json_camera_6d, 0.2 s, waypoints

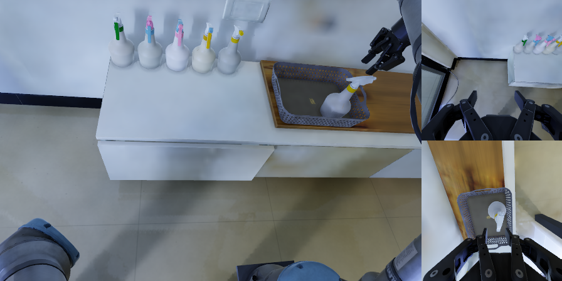R 493 -234 825, -32 49 81, -6 84 -53, 48. L -474 -143 373, -22 5 97, 98 -2 22, 88. Camera 734, 17 -53 -83
{"right": {"position": [0.493, -0.234, 0.825], "rotation": [0.946, 0.217, 0.240, -0.058, 0.844, -0.533], "gripper": 0.048}, "left": {"position": [-0.474, -0.143, 0.373], "rotation": [-0.027, -0.999, 0.045, 0.975, -0.016, 0.220], "gripper": 0.088}}

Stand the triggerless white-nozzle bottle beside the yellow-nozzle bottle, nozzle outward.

{"right": {"position": [0.505, -0.222, 0.821], "rotation": [0.939, 0.274, 0.210, -0.120, 0.830, -0.545], "gripper": 0.048}, "left": {"position": [-0.474, -0.143, 0.373], "rotation": [-0.027, -0.999, 0.045, 0.975, -0.016, 0.220], "gripper": 0.088}}
